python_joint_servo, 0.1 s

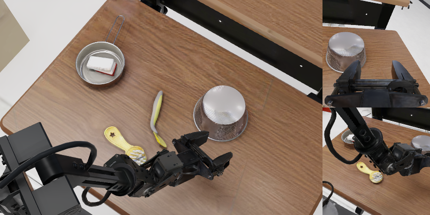R joints -28 3 63 -5 -40 166, 277 -137 98, 81 -39 -45, -29 -92 27, 50. Camera 9 -200 866, 34 22 -91, 54 -84 0
arm.servo_j([-0.493, 0.055, 1.094, -0.087, -0.697, 2.899])
arm.gripper.move(0.050)

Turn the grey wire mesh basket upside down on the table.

finish()
